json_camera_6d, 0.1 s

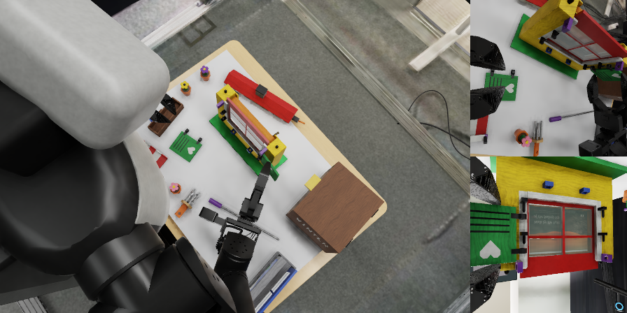R 94 24 1026, 36 -90 24, 1 -25 -97, 83. L -187 -116 1030, 55 50 67, -49 84 -22, 22. Camera 1142, 0 -25 -97
{"right": {"position": [0.094, 0.024, 1.026], "rotation": [-0.933, -0.350, 0.082, 0.008, -0.250, -0.968], "gripper": 0.083}, "left": {"position": [-0.187, -0.116, 1.030], "rotation": [0.671, 0.211, -0.711, -0.494, 0.842, -0.217], "gripper": 0.022}}

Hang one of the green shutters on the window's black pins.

{"right": {"position": [0.094, 0.022, 1.026], "rotation": [-0.933, -0.351, 0.081, 0.010, -0.249, -0.969], "gripper": 0.042}, "left": {"position": [-0.187, -0.116, 1.030], "rotation": [0.671, 0.211, -0.710, -0.494, 0.842, -0.217], "gripper": 0.021}}
